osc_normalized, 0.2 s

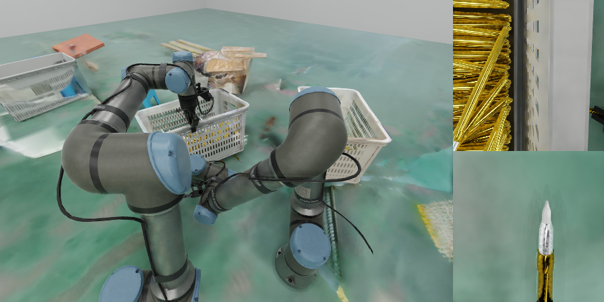R 429 40 45, 37 2 -93, -4 100 0, 8. L 560 27 297, -8 -2 -100, -95 -30 9, 10. Camera -183 33 840, 71 -16 -68, -21 -98 0

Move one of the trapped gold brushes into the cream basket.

[-0.007, 0.002, 0.005, 0.000, 0.000, -0.013, 1.00, 0.000, 0.000, 0.000, 0.000, 0.000, 0.000, 0.99]
